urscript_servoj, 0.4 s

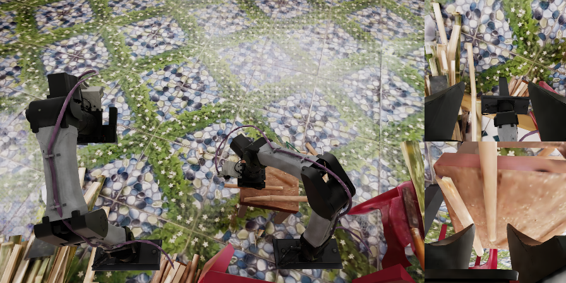R joints 37 104 67 -54 0 -49, 246 -157 299, -2 -1 -100, 100 -6 -2, 45. L joints 12 85 110 -88 5 9, 269 359 573, 46 1 -89, 3 -100 0, 87. Camera -138 34 1217, 53 -1 -85, -1 -100 1
servoj([0.6496, 1.8179, 1.1718, -0.9473, -0.0036, -0.8620]) # right
rq_move(124) # right
servoj([0.2060, 1.4829, 1.9148, -1.5334, 0.0816, 0.1625]) # left
rq_move(0) # left

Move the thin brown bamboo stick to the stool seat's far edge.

servoj([0.6605, 1.8655, 1.1012, -0.8264, -0.0038, -0.8516]) # right
